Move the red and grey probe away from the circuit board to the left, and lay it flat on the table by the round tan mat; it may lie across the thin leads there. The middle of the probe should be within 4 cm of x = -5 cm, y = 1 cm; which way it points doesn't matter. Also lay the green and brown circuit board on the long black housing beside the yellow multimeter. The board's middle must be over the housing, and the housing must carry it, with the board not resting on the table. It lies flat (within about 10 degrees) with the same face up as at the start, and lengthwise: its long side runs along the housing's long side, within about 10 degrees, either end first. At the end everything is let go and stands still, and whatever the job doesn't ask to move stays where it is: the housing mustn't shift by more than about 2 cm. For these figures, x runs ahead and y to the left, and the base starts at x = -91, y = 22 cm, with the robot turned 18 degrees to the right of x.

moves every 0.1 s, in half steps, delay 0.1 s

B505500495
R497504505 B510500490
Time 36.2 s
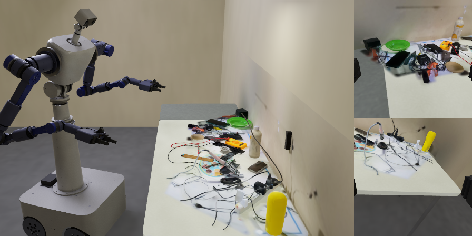C520 R424660603592519467474468409082e272667635 L478648811593515467467499406083e331665861 E500544

R497504505 B515500486
R499502503 B518500484
B519500483
B518500483
B518499482
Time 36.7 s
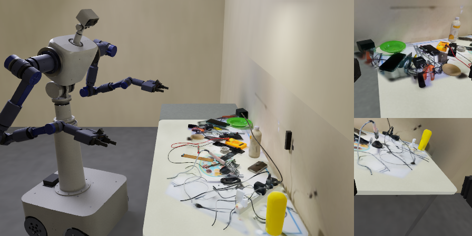C520 R424660598591519464471468410082e273668635 L484648805592515464464499407083e339665859 E500544

B518499482
B519499482
B519499482
B519499482
B519499482
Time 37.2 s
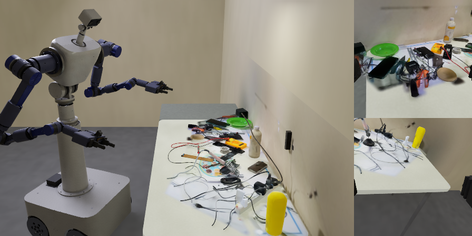C520 R423660592590519461468468411082e274667635 L491648797591515461460499408083e348665856 E500544

B518499482
B518499482
B518499483
B519499482
B519499482
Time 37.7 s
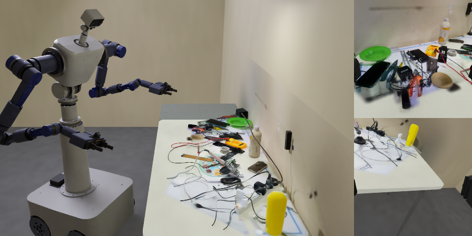C520 R422660585588519457464468412082e274667635 L499648786589515457456499410083e359665852 E500544

B519499482
B519499482
B519499482
B519499482
B518499482
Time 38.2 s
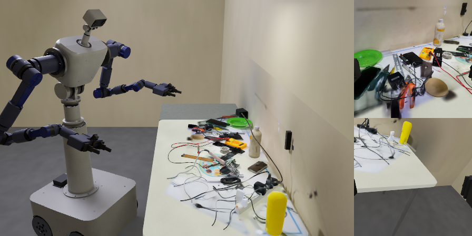C520 R420660579586519453460468414082e275667635 L506648777587515453452499412083e368665848 E500544

B518499482
B518499482
B519499483
B519499483
B519499482
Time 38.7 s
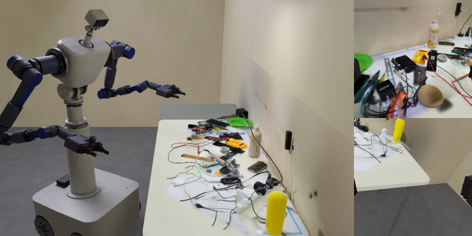C520 R418660573584519450457468416082e275667635 L512648768585515450449499414083e377665845 E500544

B519499482
B519499482
B519499482
B518499482
B518499482
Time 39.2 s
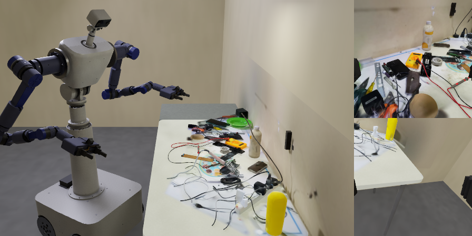C520 R416660566582519446453468418082e276667634 L518648756583515446445499416083e387665839 E500544

B518499482
B519499483
B519500483
B519500482
B519499482
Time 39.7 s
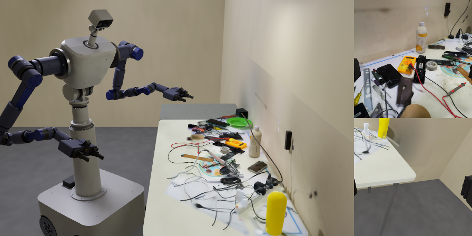C520 R414660560580519443450468420082e277667634 L524648746580515442442499419083e396665834 E500544

B519499482
B519499482
B519499482
B519499482
B518499482
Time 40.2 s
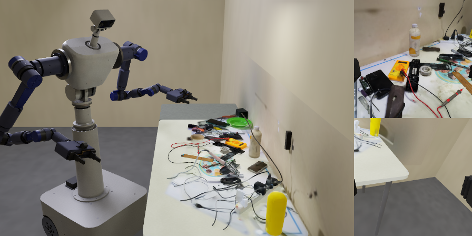C520 R411660554577519439446468422082e278667634 L529648735578515439438499421083e405665829 E500544

B518499482
B518499482
B519499483
B519500483
B519500483
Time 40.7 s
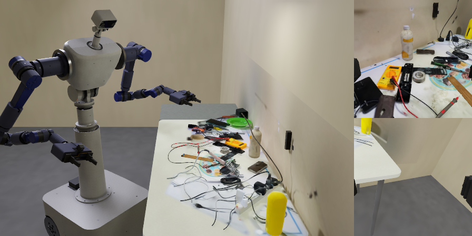C520 R408660549574519436443468424082e278667634 L533648724575515436435499424083e414665823 E500544

B519500482
B519499482
B519499482
B519499482
B519499482
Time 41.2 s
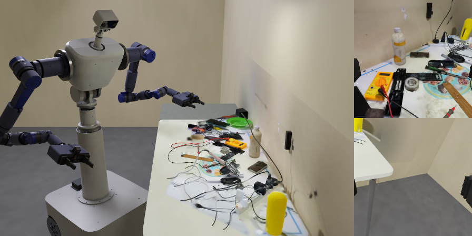C520 R406660543572519433440468426082e279667633 L537648714573515433432499426083e422665818 E500544

B519499482
B518499482
B518499482
B518500482
B519500482
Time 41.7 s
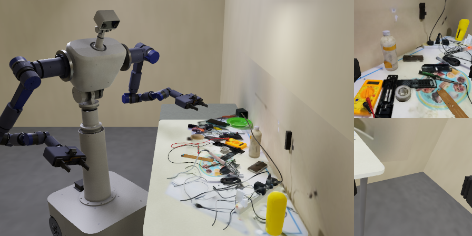C520 R402660538569519430437468429082e279667633 L541648703570515430429499429083e430665811 E500544

B514500487
B509500492
hold
hold
hold
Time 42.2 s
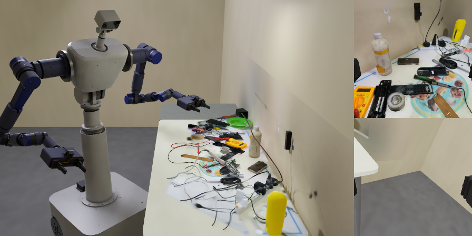C520 R400660534567519428435468431082e280667633 L543648695568515428427499431083e435665806 E500544

hold
hold
L498506493501502501500e507502498
L498522476506506506500e523508494
L494540455510510510500e544516487
L488558435516516512500e563520481
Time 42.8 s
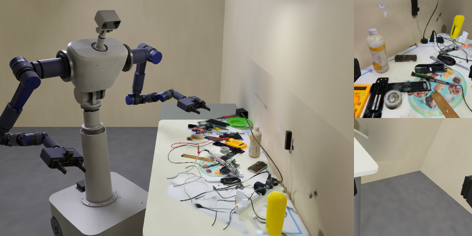C520 R400660534567519428435468431082e280667633 L543650693566518427426499433083e438666806 E500544

L483574422521522515500e583522475
L477584420529526516500e598520470
L473592424534530516500e610514464
L471598435540534516500e618506461
L474596455545536513500e624498458
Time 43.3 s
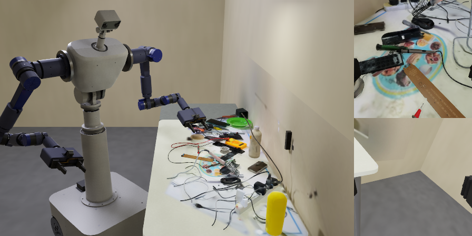C520 R400660534567520428435468431082e280667633 L536675671541549423411501454083e464670797 E500544

L480592478550536512500e624488458
L487582502551534510500e620478460
L500568525551532508500e614470466
L511552541548528508500e603464469
L518536551544524509500e590462473
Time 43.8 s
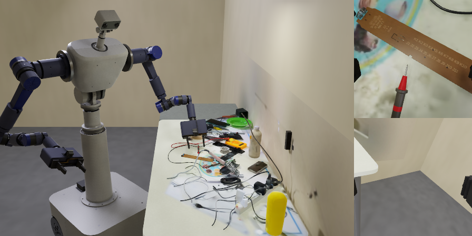C520 R400660534567520428435468431082e280667633 L531698670513582444401505484083e493667788 E500544

L521522553538520506500e576462479
L521510551531516505500e561466483
L516502541523512505500e544474489
L510500524514506503500e525484494
L506500508e510494496
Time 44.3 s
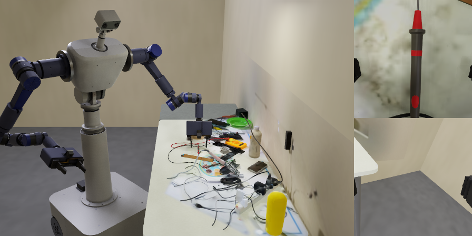C520 R400660534567520428435468431082e280667633 L535704684499597474400500504083e511658783 E500544

hold
hold
hold
hold
L499502501500500500460
L499506501499502501460
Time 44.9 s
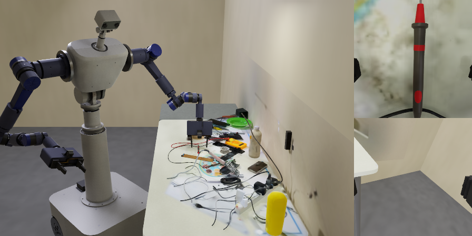C520 R400660534567520428435468431082e280667633 L536704685499597476400500504076e512657782 E500544

L499508501499502501467
L497508503500500500484
L496508501500500500493
L496508501
L497506503
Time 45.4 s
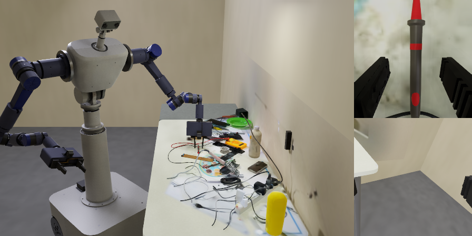C520 R400660534567520428435468431082e280667633 L535705685498597475400499505038e512657783 E500544

L497508503
L497508503500502500500
L497508503
L499508501
L500508500
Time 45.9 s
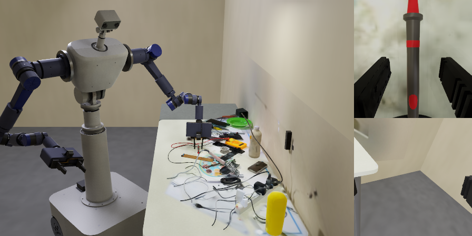C520 R400660534567520428435468431082e280667633 L535707686498597475400499506037e511658784 E500544

L500506500
L500506500
L500508500
L499508499
L500508500
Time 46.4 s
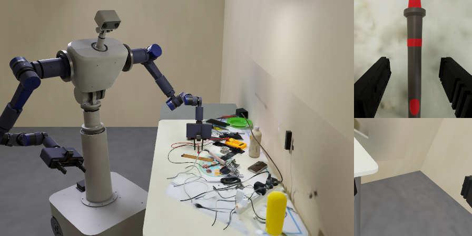C520 R400660534567520428435468431082e280667633 L535709686498597475400500506037e511658784 E500544

L499508501
L500500500
L500500500
L499500501
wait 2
L500500500500500500464
L500500500500500500464
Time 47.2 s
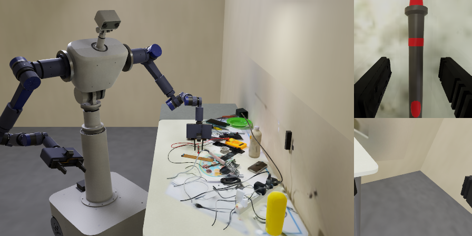C520 R400660534567520428435468431082e280667633 L535709686498597475400500506036e511658785 E500544

L499500501500500500478
L497500500500500500492
L499500499500500500492
L500500500500500500492
L500490500
L500480500
L500470500
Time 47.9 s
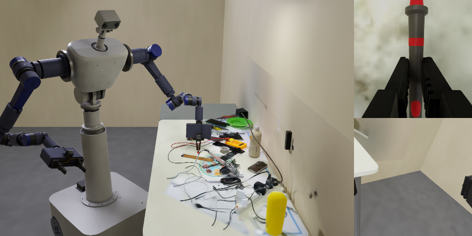C520 R400660534567520428435468431082e280667633 L535709686498597476400500506009e511658785 E500544

L501460499
L501476499
L500494500
hold
hold
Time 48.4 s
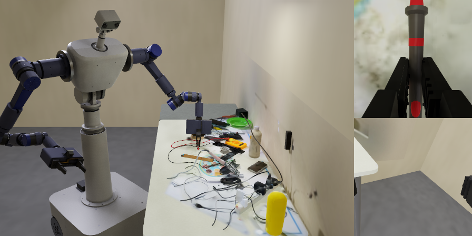C520 R400660534567520428435468431082e280667633 L535703686498597475400500507009e512657785 E500544

hold
L495512537e489502537
L483524606e469498609
L481524621e466490620
L490514565e483492561
L496506516
